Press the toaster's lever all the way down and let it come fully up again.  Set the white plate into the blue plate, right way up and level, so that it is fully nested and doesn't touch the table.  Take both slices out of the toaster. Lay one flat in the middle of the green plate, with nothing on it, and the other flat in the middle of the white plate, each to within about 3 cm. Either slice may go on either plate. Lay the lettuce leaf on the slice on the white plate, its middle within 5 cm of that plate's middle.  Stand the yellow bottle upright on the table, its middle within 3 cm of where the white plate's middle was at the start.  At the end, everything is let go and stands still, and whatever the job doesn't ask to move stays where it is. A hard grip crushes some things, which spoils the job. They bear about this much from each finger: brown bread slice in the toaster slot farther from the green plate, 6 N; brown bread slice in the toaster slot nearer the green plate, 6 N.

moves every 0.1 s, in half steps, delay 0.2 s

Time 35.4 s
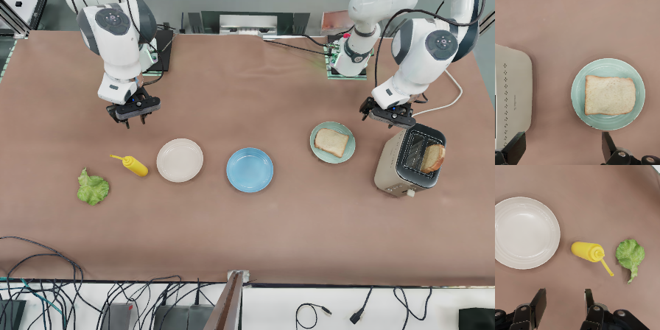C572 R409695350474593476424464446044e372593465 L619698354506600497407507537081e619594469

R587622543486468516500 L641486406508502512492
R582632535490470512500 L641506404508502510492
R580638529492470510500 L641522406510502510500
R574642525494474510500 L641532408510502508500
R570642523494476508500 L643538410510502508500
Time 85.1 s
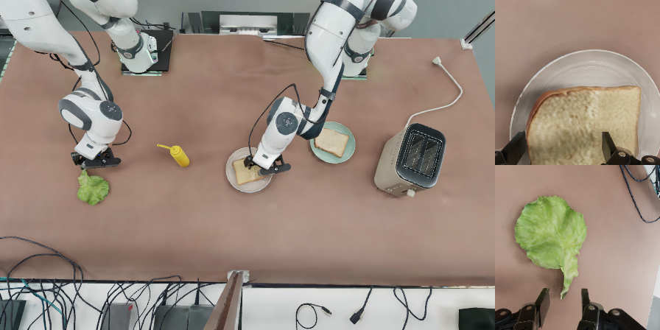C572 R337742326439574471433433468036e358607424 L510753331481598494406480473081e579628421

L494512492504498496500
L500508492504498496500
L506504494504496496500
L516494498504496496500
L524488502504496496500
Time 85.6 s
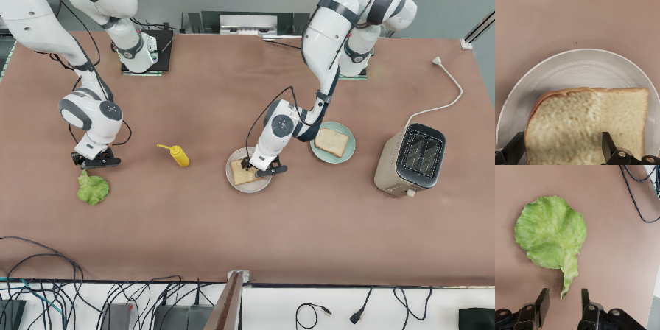C572 R337742326439574471433433468036e358607424 L508755331481598494406480473081e578631420

L532480506504496496500
L538474508504498496500
L540462512
L540450516
L542444520504498496500
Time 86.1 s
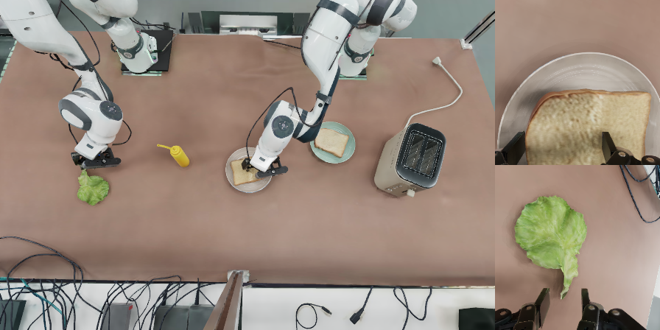C572 R337742326439574471433433468036e358607424 L509754329481598493406480472081e578630420

L544440523506498496500
L542454526506498496500
L540466526506498496500
L538480526506498494500
L536488524506498494500
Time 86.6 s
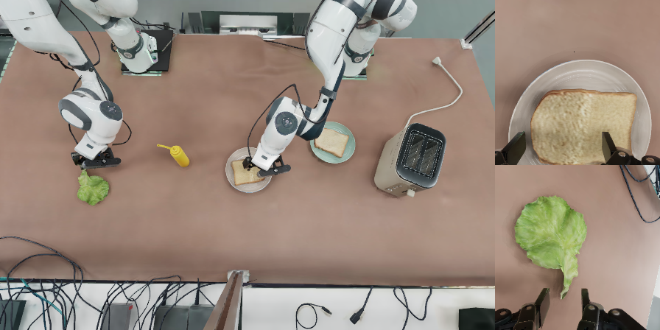C572 R337742326439574471433433468036e358607424 L510747329480598493406479472081e579628422

L534490524506498494500
L532488522506498496500
L532488522506498496500
L532486522506498496500
L532486522506498496500
L532486522506498496500
L532486522506498496500
L532486522506498496500
L528486518504498496500
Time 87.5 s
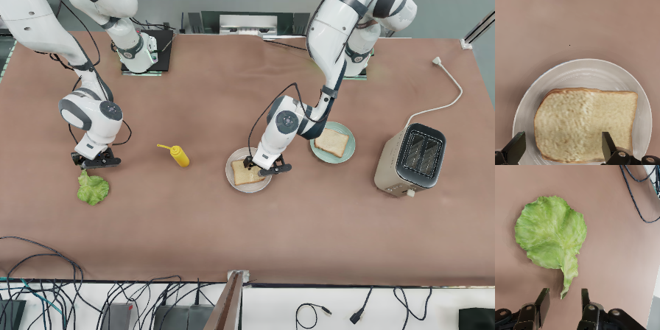C572 R337742326439574471433433468036e358607424 L511748330481598493406480472081e580626422

L520488514
L510492508
L504498506
hold
hold
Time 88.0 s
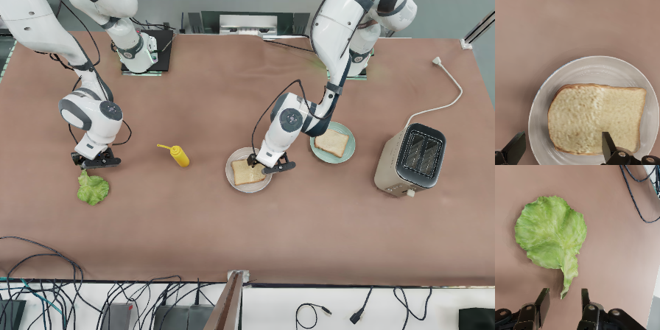C572 R337742326439574471433433468036e358607424 L514746332482598495406482472081e582624423

hold
hold
hold
hold
hold
hold
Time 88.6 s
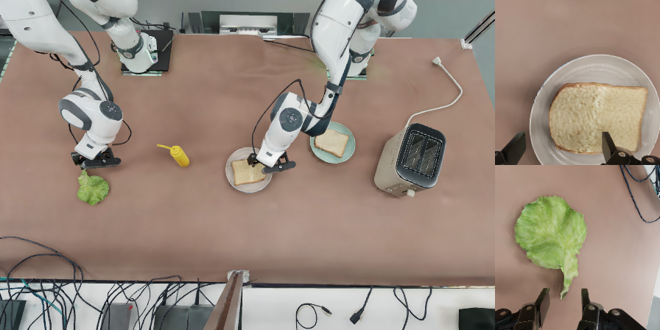C572 R337742326439574471433433468036e358607424 L514746332483598495406482471081e582623424

hold
L502470498
L504442500
L518400504
L530368510
R492516496 L562358519502500498500
R484532492 L592362529
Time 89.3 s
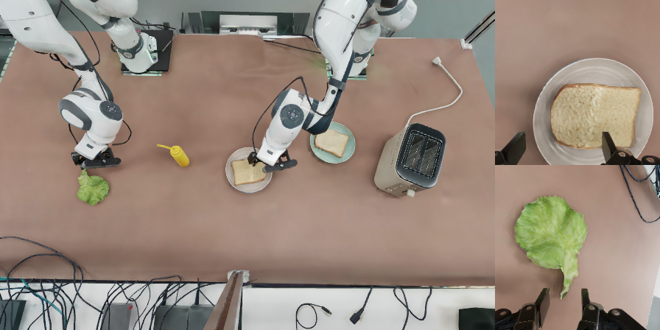C572 R337742326439574471433433468036e358608423 L516736331483598494406483471081e585619427

R476544488 L626382541504500496500
R470558482 L647400548504500496500
R470560478 L657414552504502496500
R472558470 L659418554504504496500
R478552464 L655418552502504496500
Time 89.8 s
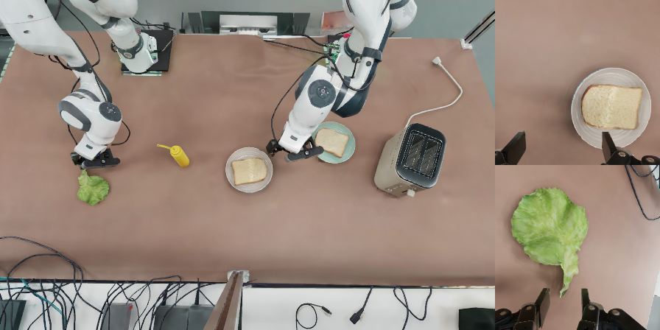C572 R333747327439574472434433467036e356609421 L541712336488599496406488469081e601605438

R480546462 L651418550502506498500
R482542464 L629426545500506498500
R482540464 L608434537500508500500
R486534468 L564456525500508502500
R490528472 L528476514500508502500
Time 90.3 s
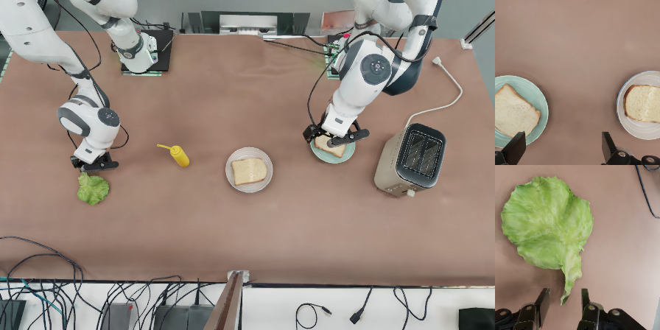C572 R330751325439574473434433467036e355612418 L566700342492600498406492468081e615597448

R494522474 L504490504498506502500
R496518476 L494498498498506500500
R496516476 L492498494498506500500
R496518476 L492496492496506500500
R496518476 L490494490496506500500
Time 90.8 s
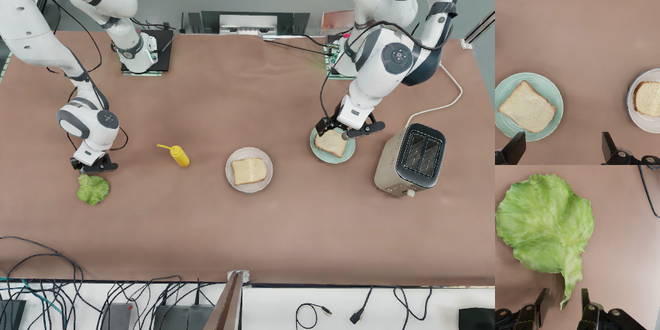C572 R329752325439574473433433467036e354613417 L571698345492600499406492468081e621596453

R496518480 L490494490496506502500
R498516482 L490494490496506502500
R500514484 L490494490496506502500
R500512484 L490492490496506502500
R500512486 L490492490496506502500
